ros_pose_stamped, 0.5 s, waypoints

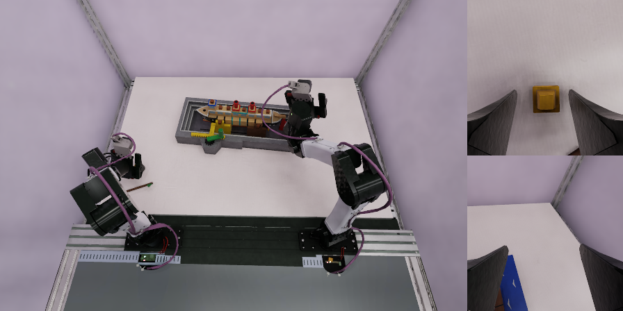R 469 -264 214, 88 -47 3, -44 -82 36, 85. L 277 427 26, 76 -17 -63, -21 -98 1, 62. Camera -168 6 935, 48 2 -88, 2 -100 -2
right_pose: {position: {x: 0.4693, y: -0.2640, z: 0.2139}, orientation: {x: 0.695, y: -0.040, z: 0.653, w: 0.297}}
right_gripper: {position: 0.0853}
left_pose: {position: {x: 0.2772, y: 0.4269, z: 0.0260}, orientation: {x: 0.899, y: -0.094, z: 0.425, w: 0.049}}
left_gripper: {position: 0.0617}

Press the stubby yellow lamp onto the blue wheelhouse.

right_pose: {position: {x: 0.4687, y: -0.2643, z: 0.2136}, orientation: {x: 0.695, y: -0.039, z: 0.655, w: 0.294}}
right_gripper: {position: 0.0859}
left_pose: {position: {x: 0.2732, y: 0.4249, z: 0.0192}, orientation: {x: 0.904, y: -0.093, z: 0.414, w: 0.045}}
left_gripper: {position: 0.0613}
